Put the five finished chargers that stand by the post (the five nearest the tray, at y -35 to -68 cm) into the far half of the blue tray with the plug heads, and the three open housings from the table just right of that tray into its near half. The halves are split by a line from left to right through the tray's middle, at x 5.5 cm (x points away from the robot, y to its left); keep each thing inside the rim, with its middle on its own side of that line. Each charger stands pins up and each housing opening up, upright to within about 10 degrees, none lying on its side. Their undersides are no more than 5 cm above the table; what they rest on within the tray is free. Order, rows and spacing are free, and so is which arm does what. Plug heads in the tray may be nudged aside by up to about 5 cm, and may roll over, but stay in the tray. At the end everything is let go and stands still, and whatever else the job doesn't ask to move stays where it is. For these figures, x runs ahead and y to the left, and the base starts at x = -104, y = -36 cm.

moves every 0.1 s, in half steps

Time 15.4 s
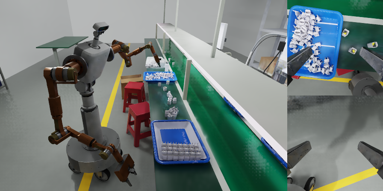C527 R483763451546587483469499405084e368685484 L550657766541591504510500401084e451637777 E500538

B508495497
hold
hold
hold
hold
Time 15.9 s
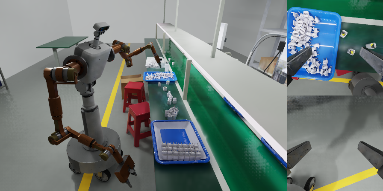C527 R483763449546587483468499405084e369685483 L552657764541591504510500400084e453637775 E505539

E740534
E740534
E692512
E622501
E551501
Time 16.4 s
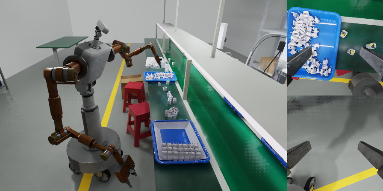C527 R483763449546587483468499405084e369685483 L552657764541591504510500400084e453637775 E546545

E510501
hold
hold
L498500490
L497500480502502501500
L496500457502510501500
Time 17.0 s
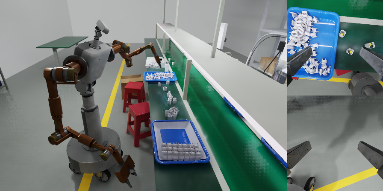C527 R483763449546587483468499405084e369685483 L552657760541591503508500400084e453637775 E548545

L495500436499516502500
L492516421498524504491
L491530414501532503491
L492554433501534503489
L495574450500534504491
